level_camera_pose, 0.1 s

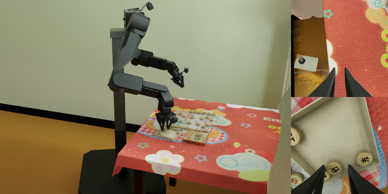R 114 766 1574, -1 100 -1, -87 -1 -49, 38. L 273 686 2119, 50 83 -25, -44 0 -90, 16. Base. Camera 797, 0 34 94, 100 0 0
R528691643499600499413499451038 L568671780550583475456500410016 B500500500

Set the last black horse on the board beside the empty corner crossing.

R529692644499600500413499451038
